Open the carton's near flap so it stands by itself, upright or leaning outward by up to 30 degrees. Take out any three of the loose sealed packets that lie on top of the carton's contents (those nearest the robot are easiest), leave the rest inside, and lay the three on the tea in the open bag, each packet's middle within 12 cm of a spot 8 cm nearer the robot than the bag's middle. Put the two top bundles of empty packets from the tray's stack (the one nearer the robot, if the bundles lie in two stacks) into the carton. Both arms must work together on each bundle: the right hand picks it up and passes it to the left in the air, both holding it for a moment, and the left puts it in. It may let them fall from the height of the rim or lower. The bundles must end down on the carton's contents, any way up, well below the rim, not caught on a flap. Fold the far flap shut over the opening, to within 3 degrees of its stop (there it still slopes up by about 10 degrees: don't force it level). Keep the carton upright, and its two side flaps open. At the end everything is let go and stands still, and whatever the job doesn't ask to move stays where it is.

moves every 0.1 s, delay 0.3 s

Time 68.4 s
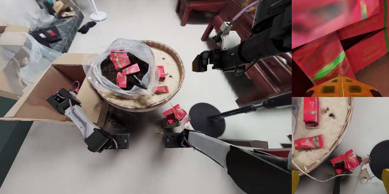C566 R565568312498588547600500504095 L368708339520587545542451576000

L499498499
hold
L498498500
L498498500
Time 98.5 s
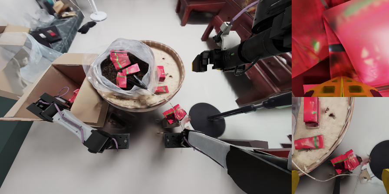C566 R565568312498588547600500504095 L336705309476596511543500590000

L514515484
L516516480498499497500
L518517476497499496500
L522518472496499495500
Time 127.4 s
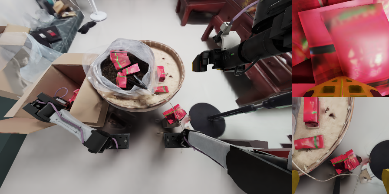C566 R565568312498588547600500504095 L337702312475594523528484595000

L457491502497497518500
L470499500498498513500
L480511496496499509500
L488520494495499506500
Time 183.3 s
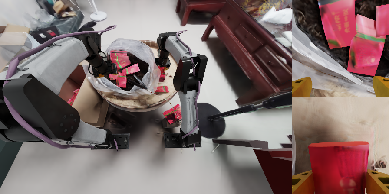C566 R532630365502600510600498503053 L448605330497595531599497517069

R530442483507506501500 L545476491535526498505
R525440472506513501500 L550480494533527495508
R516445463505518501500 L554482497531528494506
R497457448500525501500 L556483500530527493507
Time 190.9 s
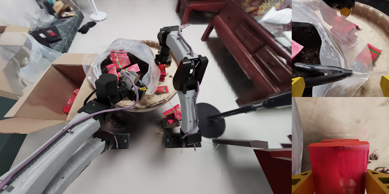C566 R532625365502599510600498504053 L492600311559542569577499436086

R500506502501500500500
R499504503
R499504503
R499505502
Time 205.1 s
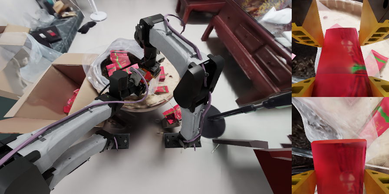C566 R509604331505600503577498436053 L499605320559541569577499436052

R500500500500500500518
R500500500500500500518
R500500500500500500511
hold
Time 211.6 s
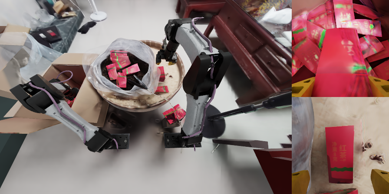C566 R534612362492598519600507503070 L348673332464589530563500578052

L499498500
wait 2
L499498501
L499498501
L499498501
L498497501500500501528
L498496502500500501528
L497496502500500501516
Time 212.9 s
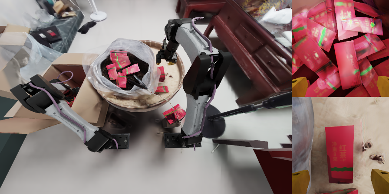C566 R534612362492598519600507503070 L348674331464589529563500578079

R496531509496499497500 L503443499505505505500
R495525510498499497500 L500439502506505506500
R495517512500499497500 L502443500505505504500
R496512512502499497500 L505448496504505503506
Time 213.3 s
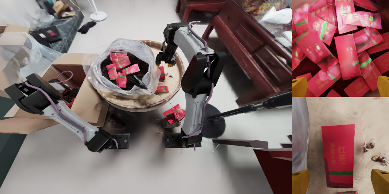C566 R534619361493599514600507503070 L351669328465589528564501577079

R495511511502499496500 L507450493503505502506
R495511507502499496500 L508452492503505502500
R494512507502499496500 L508450493504506502500
R494512507502499495500 L508449493504506502500
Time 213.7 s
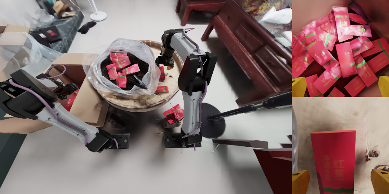C566 R534626363495599510600505503070 L352652328461586534566501575083

R494515506501499495500 L508451493504506502500
R495513505501500496500 L509450493503506502500
R495507505 L510452492503506502500
R496501505 L510455492503506502500
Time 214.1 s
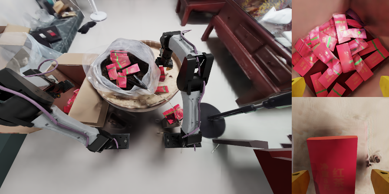C566 R534629364498600509600501504070 L354638326460584538569500572085

R496500504 L508467494502505501500
R496500503 L507472494502504501505
R496500503 L507476495502504500505
R496500502 L506475496502504500500
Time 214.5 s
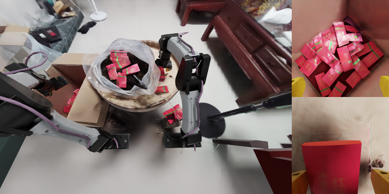C566 R534632364500600509600500504070 L356624324459581541572501570085

R497501501 L504473497503504501500
R497501501 L503473499503503502500
R497501501 L501474500503503503500
R498501501 L500473501504503503500
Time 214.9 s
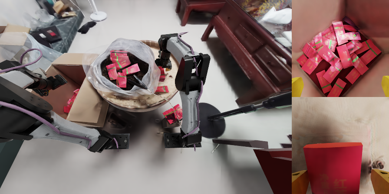C566 R534632365501600510600499503070 L358620322461582542573500568089

R498501501 L499473501504503503500
R498501501 L499472502504503503500
R498501501 L498472502504502503500
R498501501 L497474503505502504500
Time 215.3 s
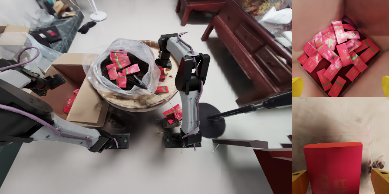C566 R534632365501600510600499503070 L359617321461582542574500567089

R498501501 L497477503505502504500
R498501501 L497479503504502503500
R498501501 L496482503504502503500
R497501501 L496482503504502503500
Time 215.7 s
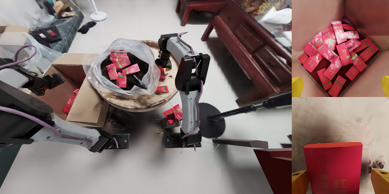C566 R534632365501600510600499503070 L360615321462582543574500567089

R498501501 L496482503504502503500
R498501501 L496482503504501503500
R497501501 L497486503503501503500
R498501501 L499493502
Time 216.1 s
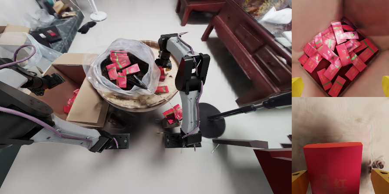C566 R534632365501600510600499503070 L360614321462582543575500566089

R498501501
R498501501 L499502501
R497501501 L499502501
R497500501 L499502501
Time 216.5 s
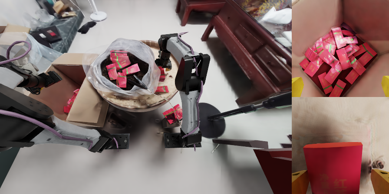C566 R534632365501600510600499503070 L359610321460579546576500566089

R498501501 L499502501
R498500501 L499502501
R498501501 L499502501
R498501501 L499502501
R498501501 L499502500
R498501501 L500502500
R498501501 L500502500
R498501501 L500503500
R498501501 L500503500
R498501501 L500503500
R498501501 L500503500
R497501501 L500503500
R498500501500499500495 L510500499500503499500
R498498501500499500495 L520497497501505500500
R499498501 L543490495504512501500
L564481492507517503500
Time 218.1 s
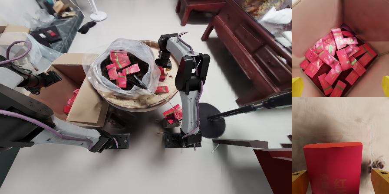C566 R534632365501600510600499503069 L359609322460579547576500565089

R500499501500500500495 L579467494511522505500
R500499501500500500495 L584460498514526507500
R500499501500500501491 L586464498514527506500
R501499501500500501491 L587471496512528505500
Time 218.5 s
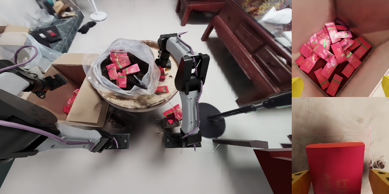C566 R533632365502599510600498504064 L371609317465578551581498559089

R501498500500500501491 L590479495511528503500
R501499500500500501491 L592484494510529502500
R501499500500500501491 L595492493509529500500
R501499500500500501495 L596498494507529499500
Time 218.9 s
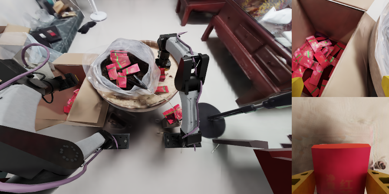C566 R533632365502599510600498504053 L396597315474567570593499536089

R500499500500500500495 L596506495506530497500
R499499500500500500495 L594510495506530496500
R500490499500500500506 L591516496505529495500
R502481498 L588516498506528495500
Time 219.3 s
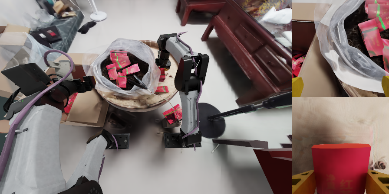C566 R533632365502599511600498504052 L425591314495557582600500506089

R507471496501501500500 L585513500507526495500
R512466492502501500500 L579511502508524496500
R522457485503503501500 L569507503509520496500
R531441483506506501500 L560505505509517496500
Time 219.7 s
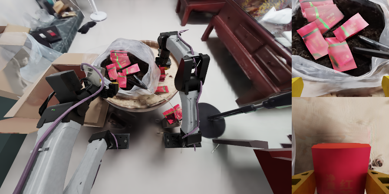C566 R533628366501599512600498504053 L456596311527553581595498470089

R525434472507512501500 L549503506508513496500
R514437463506516501500 L541502506507511497500
R496450446501523500500 L530500504507507497500
R483460438498529500500 L522497503507505497500
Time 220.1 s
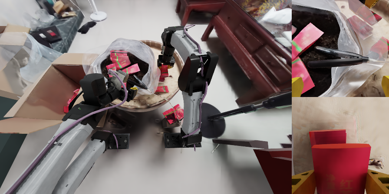C566 R538619362501599512600499500053 L481600310550547573583498444089

R466473440496533500500 L511498502505502498500
R457482447495535501500 L504499501503501498500
R453493461495534501500
R454501469495533500500 L500502498
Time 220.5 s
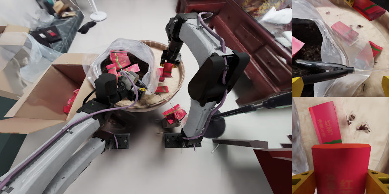C566 R536604347503599513598500479053 L491601311558543569577499436089

R461503477495529500500 L501503497
R465505485496526500500 L501504496
R476506489496521499500 L500504497
R483505490497516499500 L500501498
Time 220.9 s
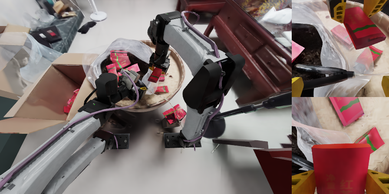C566 R519602335504600507589500454053 L492600312559541570577500436089

R492502492498511499500 L500498499
R497500495499507499500 L501497499
R501499497499504499500 L501498499
R501499497
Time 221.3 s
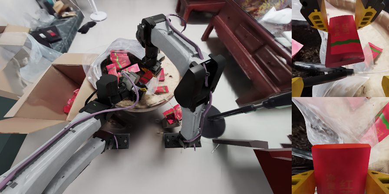C566 R509604333505600504580499439053 L491602311559542569577499436089

R501500497
R501500497
R501500498
hold
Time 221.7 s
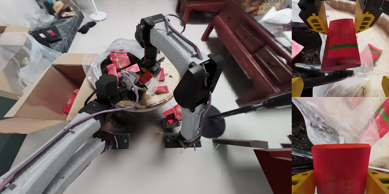C566 R509604332505600504577499436053 L491601311559541570577499436089

hold
hold
hold
hold
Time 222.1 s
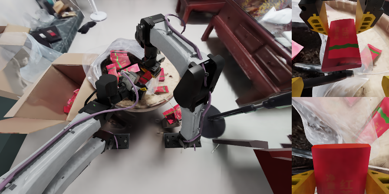C566 R509604332505600503576498436053 L492601311559541570577499436089

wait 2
L505504507499499500495
L510507513499499500495
L512508517500499500495
L508502515
L506493516504498499492
L506490516505498499493
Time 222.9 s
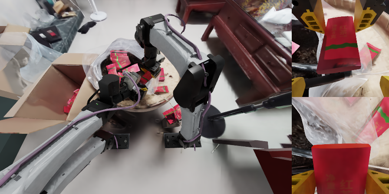C566 R509604332505600503577498436053 L494604312560543567576497435085

L506493516504498500500
L506491516504498500500
L506488517504498499500
L507488517504498499500
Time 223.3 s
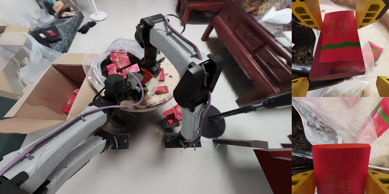C566 R509604332506600503577498436053 L496607314559545567576497435077

L507489517504498499500
L506490514504498499500
L503489512504498499500
L502488510504498499500
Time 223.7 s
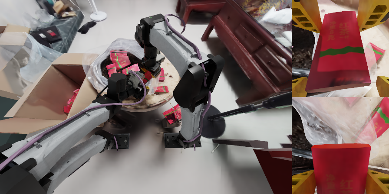C566 R509604332506600503577497436053 L497608317559545567576497435077

L501488509504498499500
L501489509504498500500
L501490508503498500500
L501491507503498500500
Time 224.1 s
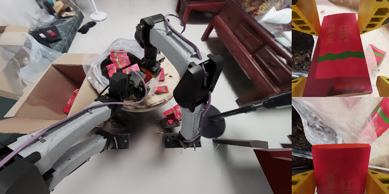C566 R509604332506600503577497436053 L498608317560544567576497435077

L500494505
L500498502
hold
hold
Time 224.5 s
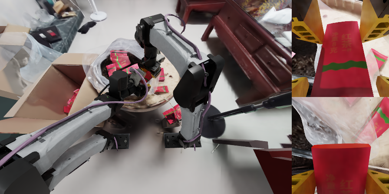C566 R509604332506600503577497436053 L499606319559542569577498436077

L500500500499500500495
L500500500499500500495
L500501500499501500491
L500503499499501500491
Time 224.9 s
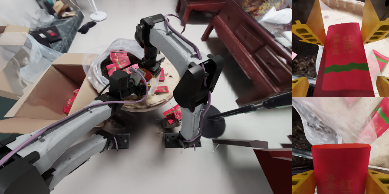C566 R509604332506600503577497436053 L499605320558542570577499436076

L499503498499500500491
L500502498499500500491
L500502498499500500491
L499502499500500500491
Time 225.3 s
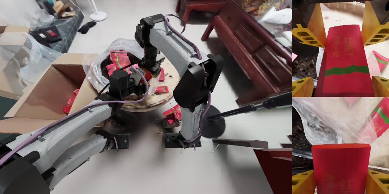C566 R509604332506600503577497436053 L499605320558541570577499437064

L499502499500500500491
L499502499500500500491
L500502499500500500495
L500502499500500500495
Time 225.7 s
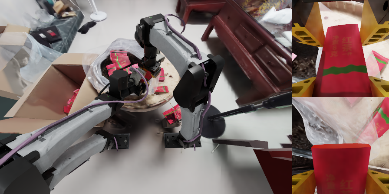C566 R509604332505600503577498436053 L499605320558541570577499436053

L499502499500500500495
L499502499500500500506
L499502499
L500502498
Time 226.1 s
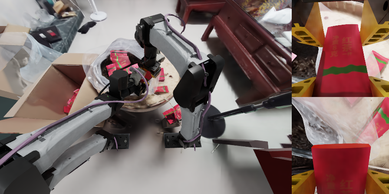C566 R509604332505600503577498436053 L499605320558541570577499436052

L500502499
hold
hold
hold
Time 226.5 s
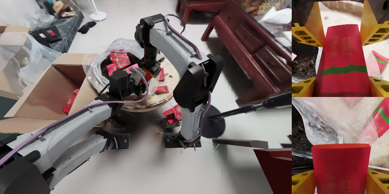C566 R509604332505600503577498436053 L499605320558541570577499436052

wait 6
R500500499500500500518
R500500499500500500518
R500500500500500500511
L501497501
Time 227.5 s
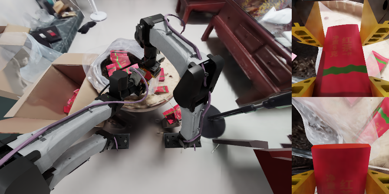C566 R509604332506600503577498436056 L499605320559541570577498436052

L501496501
L501496501
L501496501
L501496501
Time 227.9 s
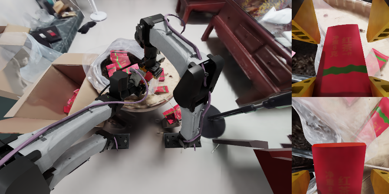C566 R509604331506600502577497436070 L499606319558542569577498436052

R501494504504500502500 L500496501
R503487507507500504500 L500496502
R510481511510500505500 L494495494
R516472514513500506500 L489493486
R532473519512500505500 L473491476500498500500
R543479522509500504500 L459494470497495501500
R548486510508499502500 L441498476493487503500
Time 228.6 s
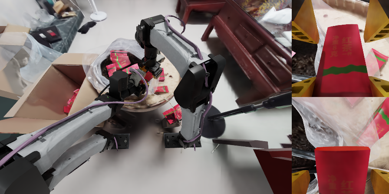C566 R510603333504600505577500436070 L498605319559541570577498436052

R549490496508498501500 L429502484489481504500
R545485476511496501509 L422507490485477504500
R543476468516496502509 L420504493484475503500
R541475469518496502508 L422496494485475502500
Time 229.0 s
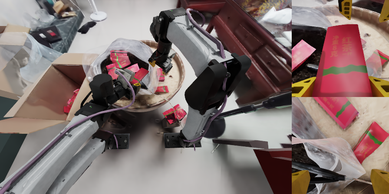C566 R524600336503599511574505433070 L484597313552537577583499444052

R539478474518497501500 L423492494487475502500
R531485482515497500505 L424493494487476501500
R526490486512497499500 L424494495488476501500
R519492492510497499500 L424499494487476499500
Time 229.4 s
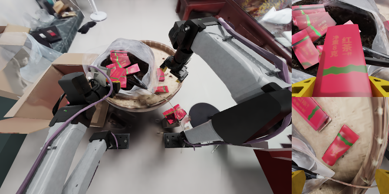C566 R539596322502598519575511435081 L456595314524548585597497475052

R515492495509498500500 L423500493488476499500
R508493500507498500500 L422504490489476499500
R503494503506498500500 L420505488489476499500
R500495505505498501500 L419512486489477498500
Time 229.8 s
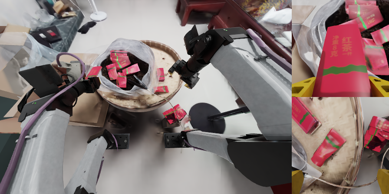C566 R547594315502596527576516437084 L429593314498558582600496505052

R500495504505499501500 L419516484489477497500
R500495504504499501500 L420521482489478497500
R500495503504499501500 L421522481489478497500
R500495503504499501500 L421524481489478497500
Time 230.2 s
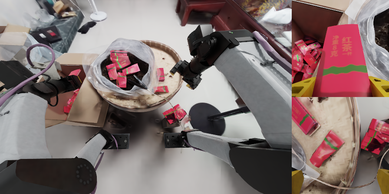C566 R548594315503596529576517438084 L402595312479566572595495532052

R500496502503500501500 L421525481489477497500
R500498501 L426536483490478496500
L431545484490479496500
L445561489492482496500
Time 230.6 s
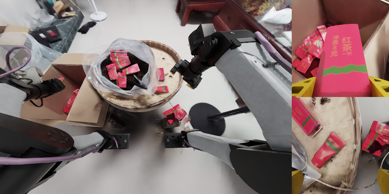C566 R549593315502595532577519439084 L377603308467575557584496553052

L455569493493484496500
L469575498494488497500
L475577501496490499500
L480577502497492500500
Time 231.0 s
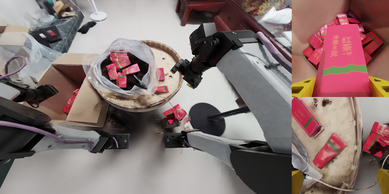C566 R549592316502594533577520439084 L358619306463583542573498568052

L485578503497493499500
L488573503497494499500
L489567502497494499500
L489552504498495501500
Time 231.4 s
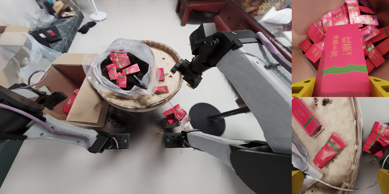C566 R549592316502594533577520439084 L352644307464586535568498573052

L487540506499495502500
L488528506500496502500
L490522504499496502500
L494515501499497501500
